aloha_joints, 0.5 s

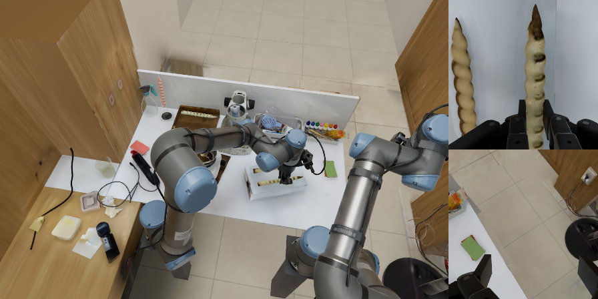R joints -106 -55 -111 -77 82 15, 286 -561 416, 40 -26 -88, -55 -84 0, 88. L joints -135 -104 -107 -59 90 24, 288 -170 107, 0 1 -100, -94 -35 0, 18. Camera -382 -25 1265, 56 9 -82, 17 -99 0
[-2.359, -1.815, -1.861, -1.037, 1.575, 0.415, 0.21, -1.851, -0.962, -1.936, -1.338, 1.434, 0.257, 1.00]

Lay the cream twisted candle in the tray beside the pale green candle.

[-2.128, -1.668, -1.893, -1.131, 1.568, 0.723, 0.00, -1.851, -0.962, -1.936, -1.338, 1.434, 0.257, 1.00]
